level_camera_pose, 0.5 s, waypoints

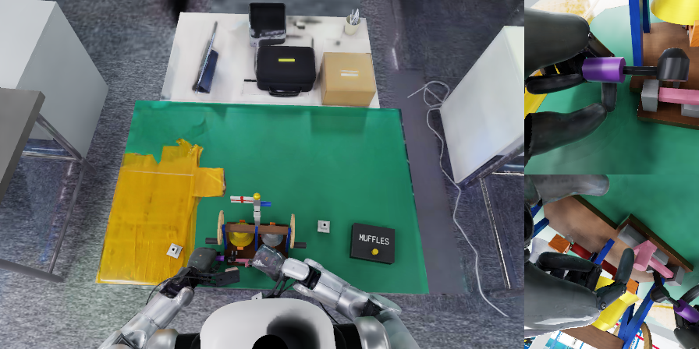R -1 1291 222, -19 96 21, -84 -27 47, 57, tips 82 124 76, 42 147 148, 26 99 68, 2 107 71, -20 113 68. L -149 1318 232, 36 93 0, -35 14 -93, 0, tips 39 -126 64, 8 -118 139, -8 -97 68, -29 -99 69, -49 -98 67. Camera 1326, 1 91 41, 100 -1 0
R500823306481596521416473547057t500500500i500500500m500500500r500500500l500500500 L463829308536593500465514407000t500500500i500500500m500500500r500500500l500500500

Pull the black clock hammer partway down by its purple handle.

R498823306481596521415473546055
